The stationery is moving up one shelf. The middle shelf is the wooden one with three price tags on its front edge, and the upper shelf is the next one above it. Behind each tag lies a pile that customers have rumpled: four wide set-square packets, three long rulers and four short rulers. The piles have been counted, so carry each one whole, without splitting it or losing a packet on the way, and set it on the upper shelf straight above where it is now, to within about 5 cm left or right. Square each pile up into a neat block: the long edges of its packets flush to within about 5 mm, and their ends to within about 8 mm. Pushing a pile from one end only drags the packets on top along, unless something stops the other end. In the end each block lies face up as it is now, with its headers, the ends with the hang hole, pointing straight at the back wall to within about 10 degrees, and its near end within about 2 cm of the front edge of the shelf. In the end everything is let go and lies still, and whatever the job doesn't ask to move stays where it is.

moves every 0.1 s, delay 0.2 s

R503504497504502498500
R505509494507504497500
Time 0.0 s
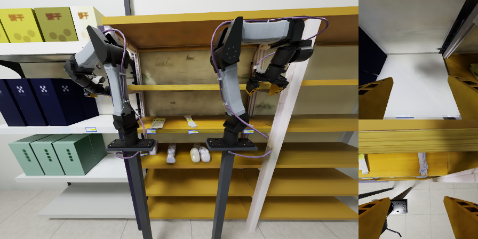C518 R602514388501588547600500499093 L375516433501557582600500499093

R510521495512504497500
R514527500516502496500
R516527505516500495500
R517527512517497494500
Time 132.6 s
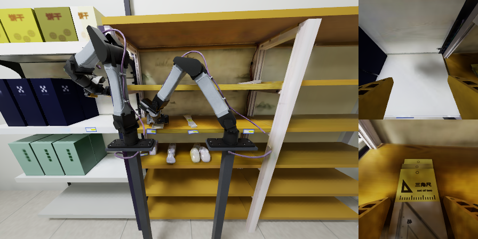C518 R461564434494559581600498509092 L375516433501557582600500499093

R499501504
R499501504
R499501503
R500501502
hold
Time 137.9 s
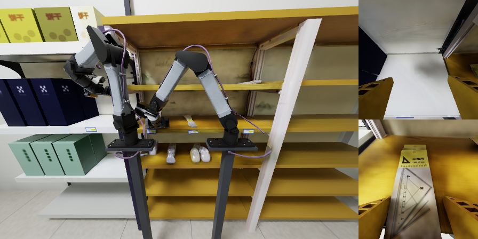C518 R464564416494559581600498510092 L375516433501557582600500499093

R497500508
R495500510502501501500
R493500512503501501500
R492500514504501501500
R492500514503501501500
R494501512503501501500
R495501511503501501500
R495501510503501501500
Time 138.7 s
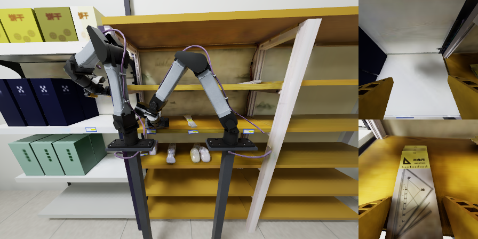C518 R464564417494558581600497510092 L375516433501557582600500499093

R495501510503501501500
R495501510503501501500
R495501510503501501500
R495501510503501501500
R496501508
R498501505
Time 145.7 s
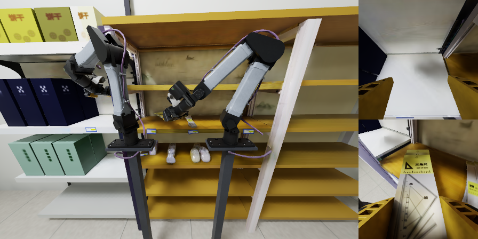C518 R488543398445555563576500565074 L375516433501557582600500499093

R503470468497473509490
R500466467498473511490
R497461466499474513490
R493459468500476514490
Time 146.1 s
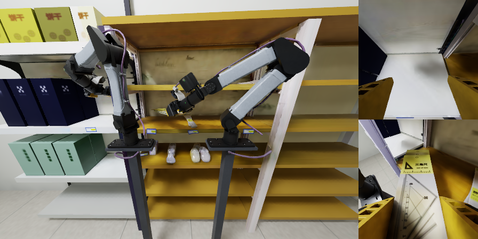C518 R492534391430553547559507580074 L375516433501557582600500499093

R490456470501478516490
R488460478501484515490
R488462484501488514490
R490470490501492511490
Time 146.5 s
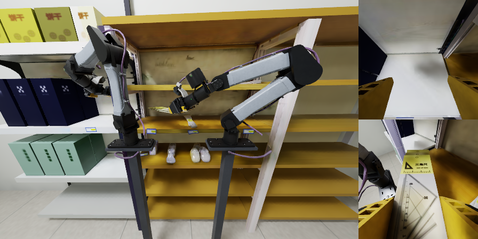C518 R493532386423553536548510587074 L375516433501557582600500499093

R491474494502495510490
R491476496502496510490
R491478497502497510490
R492479497502497509490
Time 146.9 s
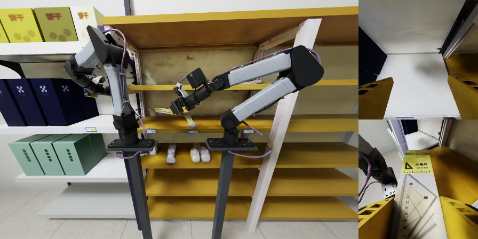C518 R493533385424554535547509588074 L375516433501557582600500499093

R492481498501497509490
R493482498502498508490
R492484499502498508490
R492484498502497508490
R491482497502497509490
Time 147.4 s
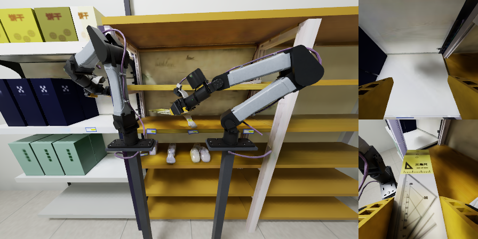C518 R494535386425557535548509587074 L375516433501557582600500499093

R491480497502497510490
R491479497502497510490
R491479497502497510490
R491479497502497510490
R491479497502497511490
R491479497502497511490
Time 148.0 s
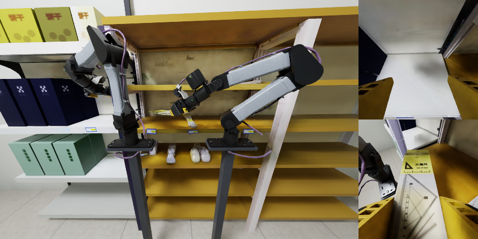C518 R494535386426558535548508587074 L375516433501557582600500499093

R491481497502497510490
R490481497502497510490
R491481497502497510490
R491481497502497510490
R490481497502497510490
R490481497502497510490
R491481497502497510490
R491481497502497510490
R490481497502497510490
R491481497502497510490
R500500500500500500490
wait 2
R497493500501499503490
R495489500501499505490
R493485499502498508490
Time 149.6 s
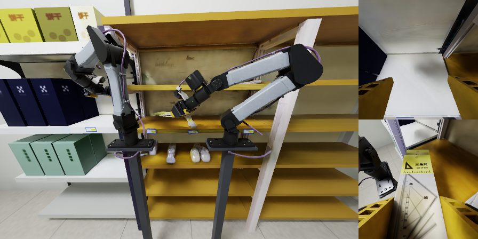C518 R496537386429561535549507587074 L375516433501557582600500499093

R488475496502497513490
R485471495503496515490
R486472495503496514490
R487474496502496513490
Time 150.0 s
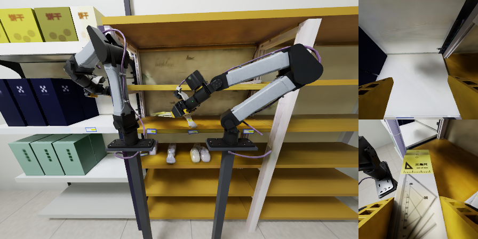C518 R495537387428560535549507587074 L375516433501557582600500499093

R488477496502497512490
R488477496502497512490
R488477496502497512490
R489478496502497511490
R489478496502497511490
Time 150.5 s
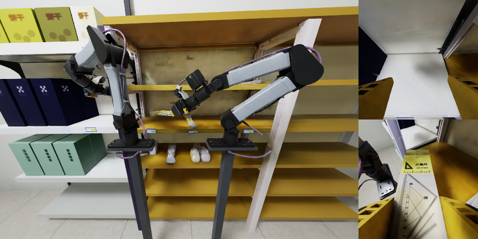C518 R495536387427558536549508587074 L375516433501557582600500499093

R489479496501497511490
R489479496501497511490
R489478495501497511490
R489478495502497511490
R489478496501497511490
R489479496501497511490
R489479496501497511490
R489478496502497511490
R500500500500500500490
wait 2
R497495499
R496493499501499503490
R496493499501499503490
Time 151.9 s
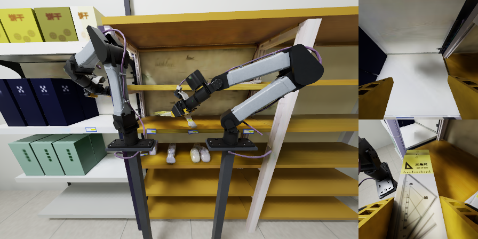C518 R496537387428560536549507587074 L375516433501557582600500499093

R496493499501499504490
R496493499501499504490
R496493499501499504490
R496494499501499503490
R496494499501499503490
R496494499501499503490
R496494499501499503490
R496494499501499503490
R497494499501499503490
R497494500501499503490
R497495500501499503490
R496495499
R496495499
R496495499
R496495499500499503490
R496495499501499503490
R496495499
R496495499
R497495500
R497495500
R497495500
R497496500
R497495500
R497495500
R497495500
R497496500
R497496500
R497495500
R497496500
R497496500
R497496500
R497496500
R497495500
R497496500
R497496500
R497496500
R497496500
R497496500
R498497500
R499498500
hold
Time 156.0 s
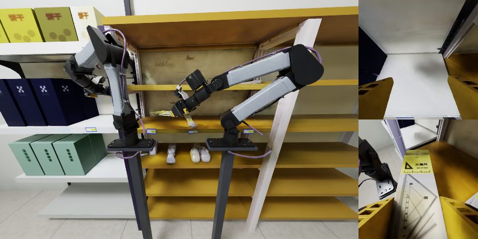C518 R495536387427558536549507587074 L375516433501557582600500499093

hold
hold
hold
hold
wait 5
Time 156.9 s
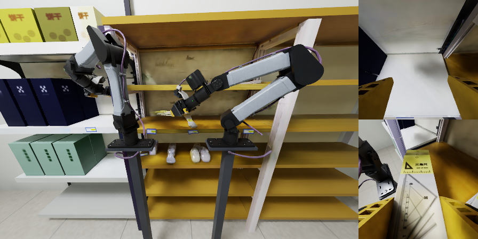C518 R495536387427558536549507587074 L375516433501557582600500499093

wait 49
R497495499500500502490
R493487497500498506490
R491483497501497509490
R492484497501498508490
R494489497500498505490
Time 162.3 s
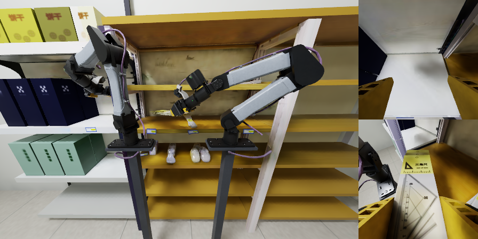C518 R494534387425556536548508587074 L375516433501557582600500499093

R496495497
R497497498
R497497498
R497497498
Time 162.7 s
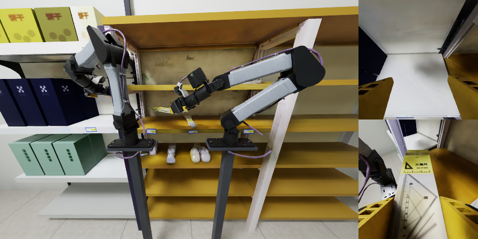C518 R494532387423553536547509588074 L375516433501557582600500499093

R497497498
R497497498
R497497499
R497497498
R497497498
R497497499
R497497499
R497497498
R500487493500495504490
R503476487500491506490
R513459478501485508490
R522449471502481506490
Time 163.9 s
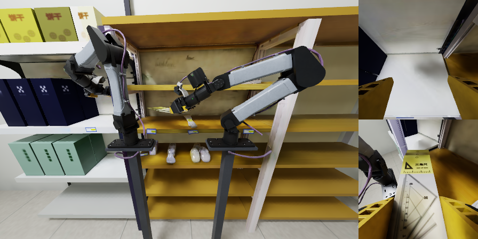C518 R494528384419549532542511590074 L375516433501557582600500499093

R529438474503484504490
R532437475503488501490
R533442486503497497490
R535451496502505492490
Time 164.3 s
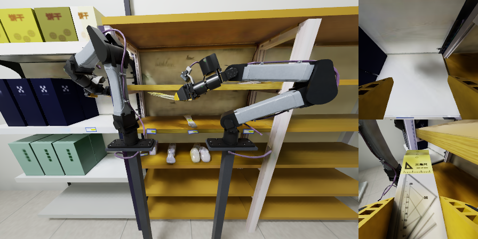C518 R501508379410536525530510595074 L375516433501557582600500499093

R533463511501515490490
R530474523500522489490
R526491532499527488490
R525500536497529488490
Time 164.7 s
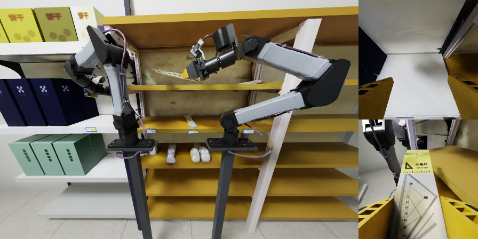C518 R510489380414535536540504592074 L375516433501557582600500499093

R526501538498530491490
R527498539499531494490
R530497541499532496490
R531496542499532497490
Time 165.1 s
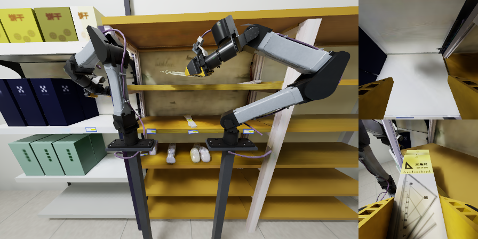C518 R515489389426542553559500581074 L375516433501557582600500499093

R534496542500532498490
R535496540500530498490
R526495528500521499490
R525494527500520500490
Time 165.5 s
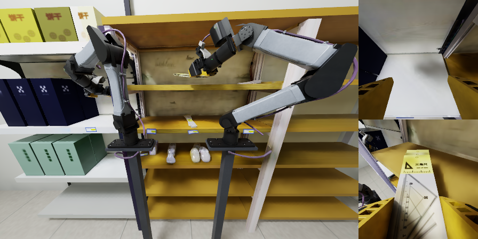C518 R524489401448543573581498559074 L375516433501557582600500499093

R526492529500519500490
R524491528500517501490
R524490530500516501490
R521487530500513501490
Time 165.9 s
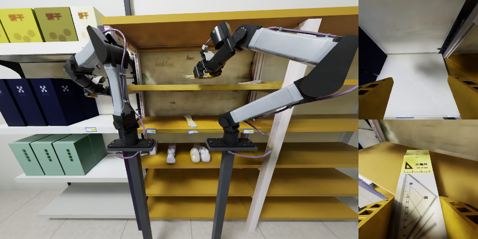C518 R534491410469546583593497537074 L375516433501557582600500499093

R521486531501512501490
R523486533501512501490
R522486534501510502490
R523485536501510502490
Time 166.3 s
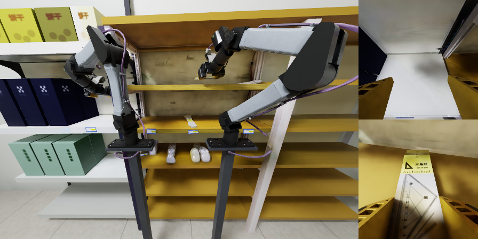C518 R543491420484549586598497520074 L375516433501557582600500499093

R515484528502506502490
R515485527503505502490
R520486528504505502490
R527486534505508502490
